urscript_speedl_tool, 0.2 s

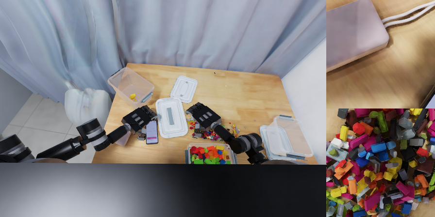R 233 864 356, -69 73 -1, 41 40 82, 117, tips -36 84 168, 67 209 226, 64 237 201, 60 255 169. L -139 852 335, 65 73 -21, 17 -41 -89, 114, tips -31 -93 163, 48 -213 208, 41 -240 184, 39 -258 152. Base. Camera 914, 0 86 50, 100 0 0

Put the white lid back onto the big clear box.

speedl(in_tool([-0.010, 0.005, 0.011, 0.00, 0.00, 0.00]), a=5) # right
rq_move(0) # right
set_thumb([0.000, 0.000, 0.000]) # right
set_index([0.000, 0.000, 0.000]) # right
set_middle([0.000, 0.000, 0.000]) # right
set_ring([0.000, 0.000, 0.000]) # right
speedl(in_tool([-0.005, -0.019, 0.003, 0.00, 0.00, -0.02]), a=5) # left
rq_move(18) # left
set_thumb([0.000, 0.000, 0.000]) # left
set_index([0.000, 0.000, 0.000]) # left
set_middle([0.000, 0.000, 0.000]) # left
set_ring([0.000, 0.000, 0.000]) # left
set_base([0.000, 0.000, 0.00])
